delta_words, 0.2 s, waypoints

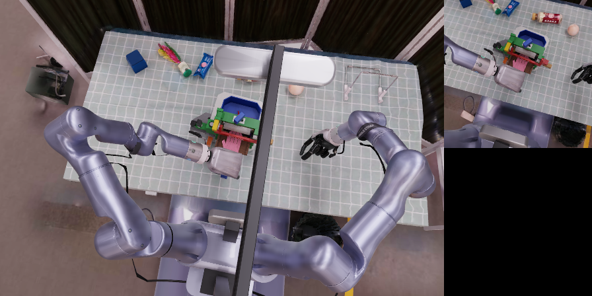R 284 1051 284, -88 34 -33, 12 83 54, 39, tips -30 92 116, -48 123 138, -41 79 80, -55 82 68, -71 77 58. L 9 1010 210, -9 97 -24, 96 2 -26, 21, tips 9 101 118, 30 115 147, 33 77 94, 46 80 80, 63 78 73. Camera 1177, 0 96 28, 100 0 0

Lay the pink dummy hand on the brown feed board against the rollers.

R right 0 tipaway 0 open 7t500500499i500499500m500500500 L right 1 away 5 tipaway 0 close 21t500500500i500499500l500500500
